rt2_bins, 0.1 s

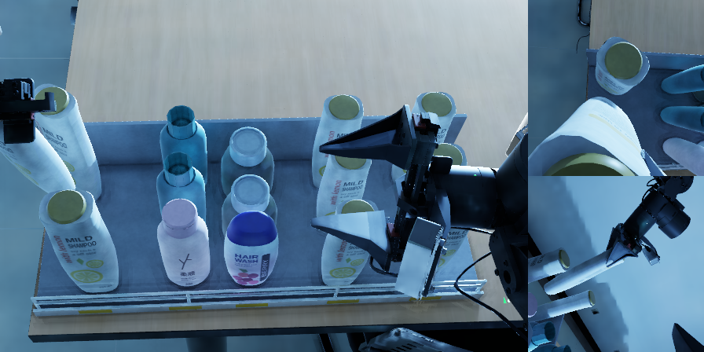R 320 -87 341, 7 100 0, 34 -2 94, 85. L 418 249 304, 52 -7 -85, 1 -100 9, 51. Camera 5 1 872, 52 -4 -85, -1 -100 4

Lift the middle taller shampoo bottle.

0 128 128 128 128 140 128 1 125 132 137 123 124 131 224
